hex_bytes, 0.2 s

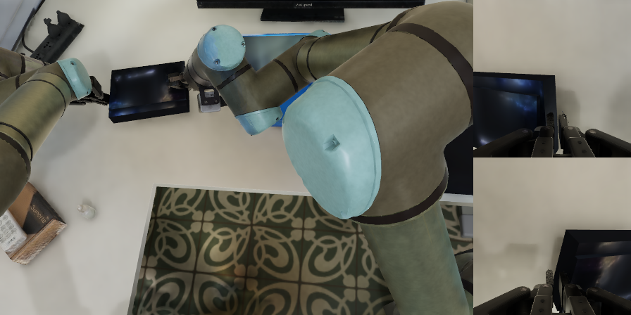R -241 832 556, -42 84 34, -90 -36 -23, 9. L -460 833 539, 46 87 17, -89 46 -1, 8. Camera 902, -15 91 39, 99 16 0

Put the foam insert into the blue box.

80D7A579181A812829E3280577580B81A826817E82
